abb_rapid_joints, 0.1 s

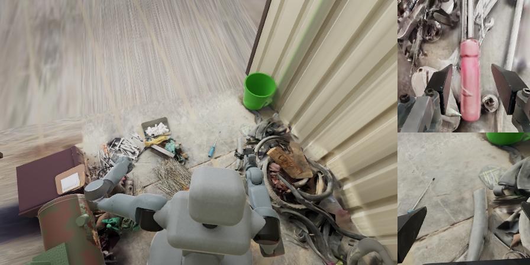R joints -70 71 22 101 19 -34 4, 546 -221 233, 82 10 -57, 14 -99 2, 101. L joints 42 -29 30 -62 -123 10 -45, 337 648 45, 7 42 -90, 82 -54 -19, 43. Camera -122 49 1625, 48 3 -88, 11 -99 2
T_ROB_R: MoveAbsJ [-70.0,71.1,21.6,101.3,18.7,-34.2,3.9], vmax, fine, tool0;
T_ROB_R: g_MoveTo 101.4;
T_ROB_L: MoveAbsJ [41.7,-29.2,30.0,-62.0,-123.3,9.5,-45.4], vmax, fine, tool0;
T_ROB_L: g_MoveTo 42.9;

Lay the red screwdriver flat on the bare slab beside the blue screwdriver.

T_ROB_L: MoveAbsJ [41.8,-30.6,30.4,-59.5,-122.5,9.4,-44.1], vmax, fine, tool0;
T_ROB_L: g_MoveTo 41.6;
